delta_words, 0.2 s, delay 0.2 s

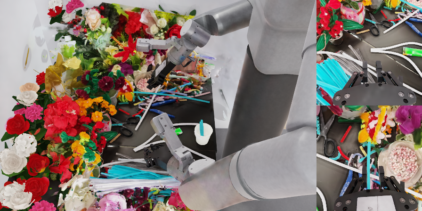R -22 817 903, -57 82 1, 2 0 100, 20. L -18 778 583, -49 49 72, 83 0 56, 15. Camera 903, 0 72 70, 100 -1 0

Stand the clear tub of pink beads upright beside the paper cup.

R right 4 down 1 away 8 cw 1 tipright 1 open 1 L right 4 up 6 near 8 tipaway 0 close 1
